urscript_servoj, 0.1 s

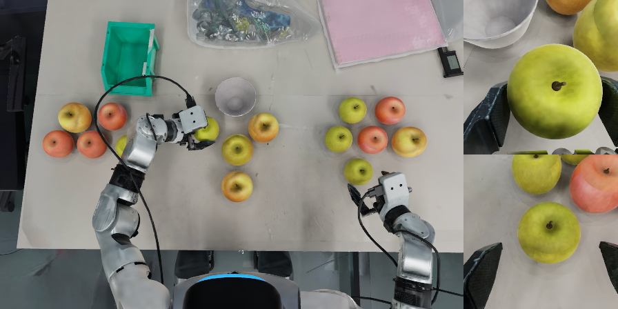R joints 21 -52 -29 -13 37 35 37, 233 -316 59, 73 24 -64, 30 -95 -2, 82. L joints -59 39 -41 33 -21 20 -61, 370 62 50, 18 -70 -69, -96 -27 1, 62. Camera 150 -3 852, 19 1 -98, -2 -100 -1
servoj([0.3684, -0.9086, -0.5001, -0.2313, 0.6519, 0.6125, 0.6516]) # right
rq_move(1) # right
servoj([-1.0376, 0.6779, -0.7220, 0.5842, -0.3692, 0.3547, -1.0676]) # left
rq_move(62) # left

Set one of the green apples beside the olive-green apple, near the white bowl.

servoj([0.2163, -0.8836, -0.3407, -0.1271, 0.5843, 0.5896, 0.6003]) # right
rq_move(0) # right
servoj([-1.0983, 0.5634, -0.7677, 0.8316, -0.3095, 0.2172, -1.0956]) # left
rq_move(107) # left
